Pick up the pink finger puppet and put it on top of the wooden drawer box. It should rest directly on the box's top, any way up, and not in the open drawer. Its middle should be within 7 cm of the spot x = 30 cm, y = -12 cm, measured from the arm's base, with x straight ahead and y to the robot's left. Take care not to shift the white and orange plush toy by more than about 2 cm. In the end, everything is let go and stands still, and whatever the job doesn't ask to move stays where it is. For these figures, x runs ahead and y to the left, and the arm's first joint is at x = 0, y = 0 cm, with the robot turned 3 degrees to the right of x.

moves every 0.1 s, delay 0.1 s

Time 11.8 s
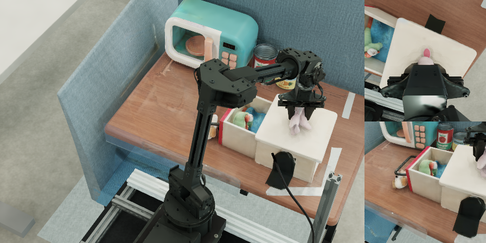C549 R564747466502600499400502507029

R500500501500500500514
hold
hold
hold
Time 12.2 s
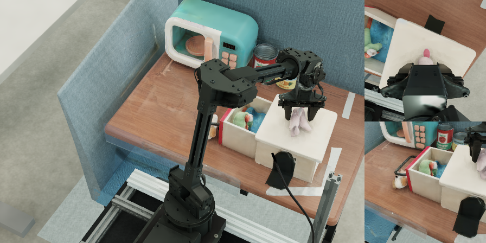C549 R564747466502600499400502507043

hold
R500490500500500500514
R500480500500500500514
R500463500500500499508
R499451499
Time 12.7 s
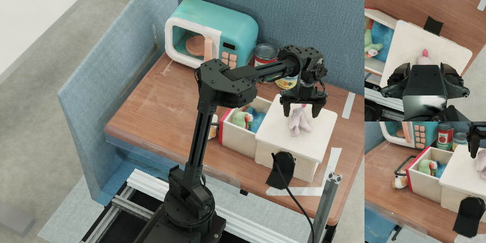C549 R564742467501600498400501506056

R500464500
R500486499
R499497498
R499498498
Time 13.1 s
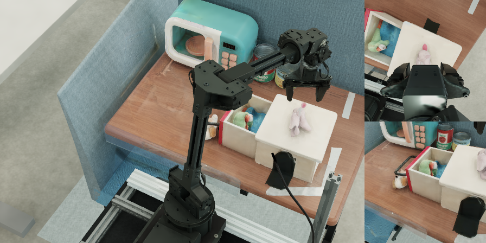C549 R565733467503600500400503506056

R498498497
R498498497
R499497498
R500498499
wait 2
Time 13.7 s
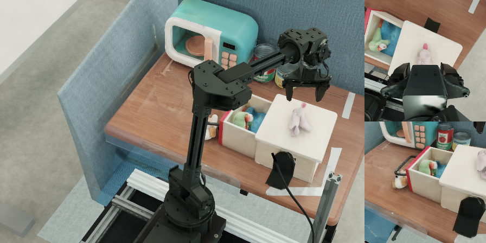C549 R565733467503600500400503506056

hold
hold
hold
hold
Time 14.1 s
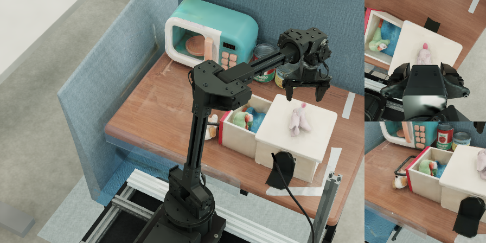C549 R565733467503600500400503506056

hold
hold
hold
hold
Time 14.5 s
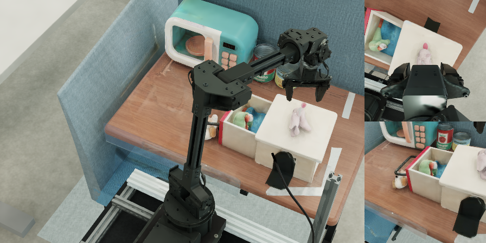C549 R565733467503600500400503506056

hold
hold
hold
hold
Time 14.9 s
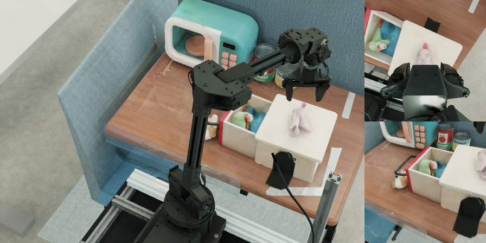C549 R565733467503600500400503506056

done
